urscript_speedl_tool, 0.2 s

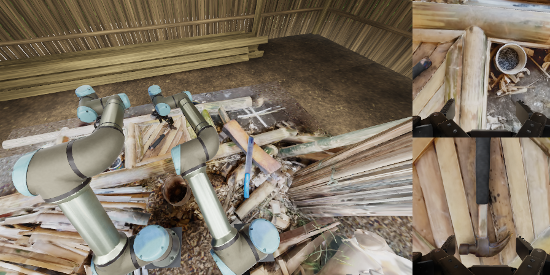R -320 849 827, -1 100 6, -86 -4 50, 87. L -601 749 660, 1 100 -1, -94 0 -33, 87. Camera 1030, -2 77 63, 100 2 0

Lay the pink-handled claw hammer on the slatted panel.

halt
